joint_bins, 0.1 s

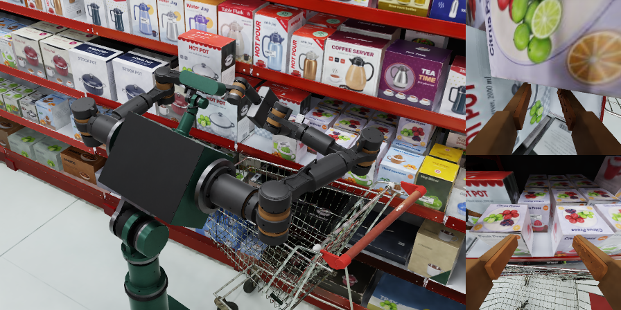R joints 41 76 13 -107 33 94 79, 697 -139 228, 87 9 -48, 10 -100 0, 56. L joints -49 92 6 -71 -68 66 10, 783 46 159, 58 -20 -79, -81 -8 -58, 26. Base. Head 0 30. Camera -733 -980 1237, 64 53 -56, 64 -77 0

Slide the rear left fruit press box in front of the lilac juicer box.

128 128 128 128 128 128 128 199 128 130 128 131 128 126 129 87 128 128 128 128 128
